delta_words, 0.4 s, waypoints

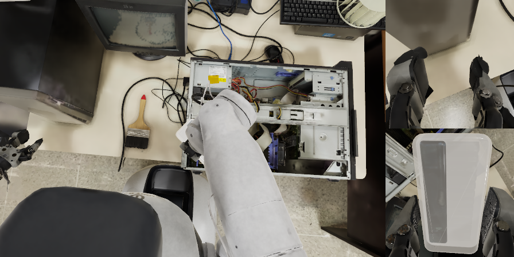R 20 618 46, -10 99 -4, -67 -10 -73, 69. L -560 820 75, 37 59 72, 90 -1 -45, 45. Camera 1025, 1 99 13, 100 -1 0

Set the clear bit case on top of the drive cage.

R right 65 up 44 near 84 tipaway 2 ccw 16 tipright 7 close 19 L right 0 close 1
